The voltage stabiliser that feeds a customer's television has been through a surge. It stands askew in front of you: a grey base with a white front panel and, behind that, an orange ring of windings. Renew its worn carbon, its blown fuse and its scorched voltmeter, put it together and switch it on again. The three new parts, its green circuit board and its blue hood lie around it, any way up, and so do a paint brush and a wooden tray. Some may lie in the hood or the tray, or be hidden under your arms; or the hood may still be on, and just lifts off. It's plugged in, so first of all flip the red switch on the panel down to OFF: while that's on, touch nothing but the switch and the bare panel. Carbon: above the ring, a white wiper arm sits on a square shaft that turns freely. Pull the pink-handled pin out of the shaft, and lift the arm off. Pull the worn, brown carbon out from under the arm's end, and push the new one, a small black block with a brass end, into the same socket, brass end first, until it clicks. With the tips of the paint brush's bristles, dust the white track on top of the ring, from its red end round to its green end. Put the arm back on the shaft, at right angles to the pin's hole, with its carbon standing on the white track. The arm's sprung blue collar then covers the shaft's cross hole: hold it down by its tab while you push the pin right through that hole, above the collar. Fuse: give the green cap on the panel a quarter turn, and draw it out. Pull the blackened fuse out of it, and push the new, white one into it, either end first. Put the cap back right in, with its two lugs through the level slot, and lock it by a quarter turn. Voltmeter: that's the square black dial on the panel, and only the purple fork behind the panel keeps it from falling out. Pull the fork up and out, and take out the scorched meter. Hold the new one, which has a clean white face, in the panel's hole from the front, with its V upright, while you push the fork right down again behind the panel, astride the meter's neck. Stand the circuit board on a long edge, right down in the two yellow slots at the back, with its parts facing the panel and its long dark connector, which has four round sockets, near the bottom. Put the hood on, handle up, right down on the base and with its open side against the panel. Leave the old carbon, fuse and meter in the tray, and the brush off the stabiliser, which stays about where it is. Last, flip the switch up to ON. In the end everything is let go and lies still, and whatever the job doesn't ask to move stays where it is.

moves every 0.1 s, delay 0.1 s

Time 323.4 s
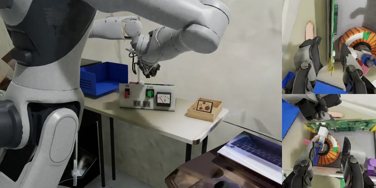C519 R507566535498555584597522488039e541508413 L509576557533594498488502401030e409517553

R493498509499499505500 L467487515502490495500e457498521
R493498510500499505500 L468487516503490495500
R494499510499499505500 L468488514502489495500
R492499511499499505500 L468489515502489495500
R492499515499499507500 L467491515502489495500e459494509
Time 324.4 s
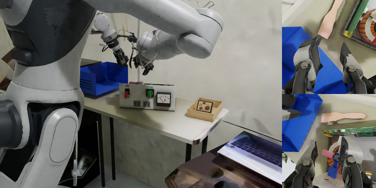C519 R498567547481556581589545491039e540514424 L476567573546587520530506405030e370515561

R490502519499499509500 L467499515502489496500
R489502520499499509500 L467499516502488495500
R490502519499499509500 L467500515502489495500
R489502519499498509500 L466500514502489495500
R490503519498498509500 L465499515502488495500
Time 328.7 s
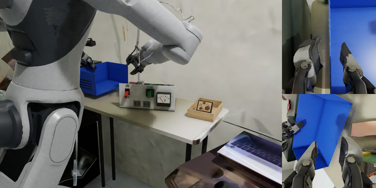C519 R484570569454547575564577492039e532522447 L431577600543570557580500441030e332505547

L499500500500499500470
L499501500500500500470
L499501500500500500481
hold
hold
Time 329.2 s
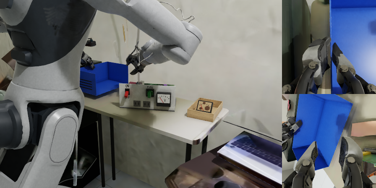C519 R484570569454547575564577492039e532522447 L431577600543570557581499441002e332505546

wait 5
R500498500 L500489499499499498498
R501496499 L501477498497499496498
R502495499 L505473498497498492498
R503495498 L507477498497495489498
R503495498 L506487495496494488498
R502494498 L506491495496493487498
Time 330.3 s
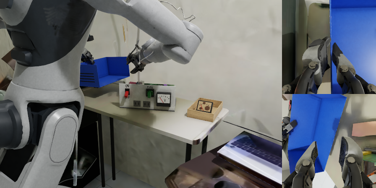C519 R485568569454547575564577492039e533522446 L431569598548568555584484448002e329502545

R502494498 L506495494495493487498
R502494498 L507497493495494487498
R503495499 L507499493496494486498
R503495499 L508501492497493486498
R502497499 L507505492497493487498
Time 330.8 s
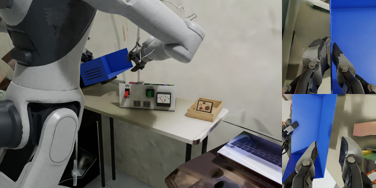C519 R486566569454547575564577492039e534521446 L434569595556561557583461460002e327507538

R501499499 L508506492497493486498
L508508493497494487498
L507508493497495489498
L506507495499496491498
L506505496499496493498
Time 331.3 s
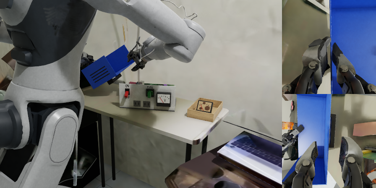C519 R486565569454547575564577492039e534520445 L437573591561551560577443470002e328516530

L505504496499497494498
L506502497500498494498
L505503497500498494498
L505503497499498494498
L504502498499498496498
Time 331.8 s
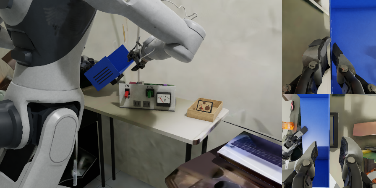C519 R486565568454547575564577492039e534520445 L439576589563547562573436475002e329520525

L503500499
L502498500
L502497501
L502496501
L502496501
L502496501
L502496501
L502496501
L502497501
L502497501
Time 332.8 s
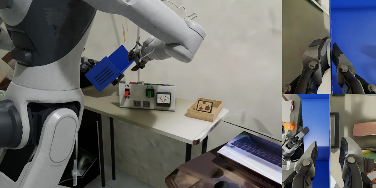C519 R486565568454547575564577492039e534521446 L439577589563547562572435476002e330521524

L501498501
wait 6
R495504508500500500489
R491507515499499499489
R491506515499499499493
R492504513
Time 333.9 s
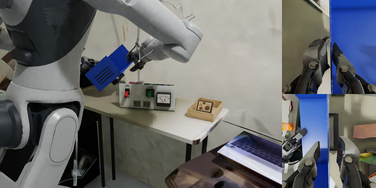C519 R484567572453548575564576491028e532521449 L440577589563546562572435476002e330521524

R494506511
R493506510
R495503508
R496502507
R497502507
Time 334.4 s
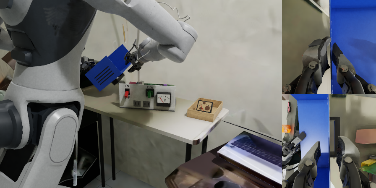C519 R481570576453548574564576491028e529522454 L440577589563546562572435476002e330521524

R497503506
R496503506
R496503507
R497502505
R499500503
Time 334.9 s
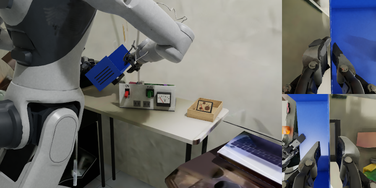C519 R480571578453548574564576491028e528523456 L440577589563546562572435476002e330521524

hold
R500499502500500499472
R500500501500500499472
R500500500500500500484
hold
